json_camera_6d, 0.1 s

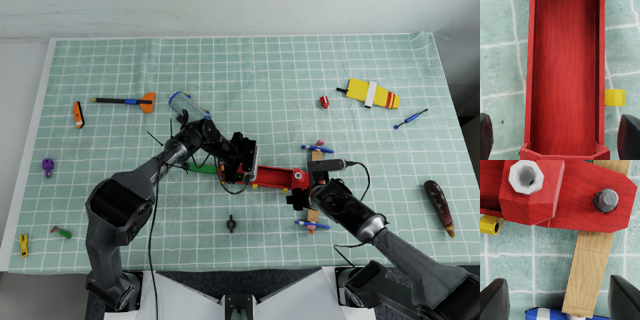R 184 98 847, 1 10 99, 100 -7 0, 58. L 22 21 912, 52 39 76, -16 92 -37, 74. Camera 928, 0 -36 -93
{"right": {"position": [0.184, 0.098, 0.847], "rotation": [-0.074, -0.992, 0.102, 0.997, -0.074, 0.000], "gripper": 0.058}, "left": {"position": [0.022, 0.021, 0.912], "rotation": [0.842, -0.070, -0.535, -0.156, 0.917, -0.366], "gripper": 0.074}}

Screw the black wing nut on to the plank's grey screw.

{"right": {"position": [0.166, 0.096, 0.834], "rotation": [-0.219, -0.968, 0.125, 0.976, -0.217, 0.030], "gripper": 0.061}, "left": {"position": [0.000, -0.005, 0.888], "rotation": [0.849, -0.121, -0.515, -0.093, 0.924, -0.371], "gripper": 0.074}}
